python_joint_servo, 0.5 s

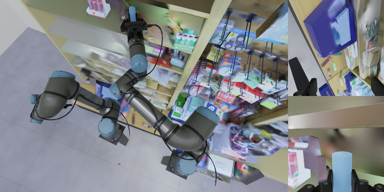R joints -19 -109 -68 -5 51 1, 528 309 1288, 86 51 0, 51 -86 -1, 31. L joints 16 -119 -109 -77 71 37, 100 740 586, 48 -42 -77, 81 -12 57, 88. Camera -68 -25 1875, 34 15 -93, 41 -91 0
right.servo_j([-0.330, -1.902, -1.188, -0.089, 0.885, 0.026])
right.gripper.move(0.031)
left.servo_j([0.283, -2.081, -1.903, -1.347, 1.247, 0.652])
left.gripper.move(0.088)

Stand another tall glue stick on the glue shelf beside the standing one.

right.servo_j([-0.346, -1.939, -1.139, -0.102, 0.902, 0.024])
right.gripper.move(0.000)
